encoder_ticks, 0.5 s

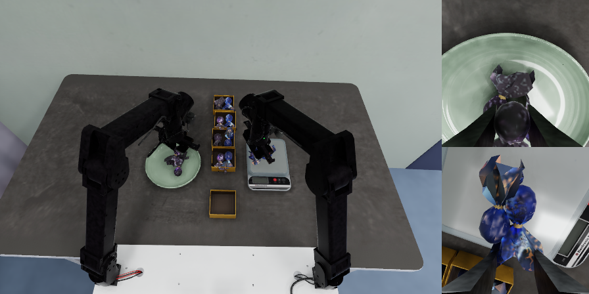R joints 27 119 103 -72 1 94, 365 -125 81, -3 0 -100, -92 -38 3, 32. L joints -22 121 104 -70 -1 5, 385 141 66, -1 1 -100, -48 -88 0, 27. Camera -105 -11 827, 55 0 -83, 1 -100 0
2361,3404,3217,1225,2058,3116,32,1793,3429,3226,1255,2041,2109,27

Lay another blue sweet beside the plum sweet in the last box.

2362,3409,3181,1271,2061,3115,31,1788,3415,3261,1208,2039,2038,17
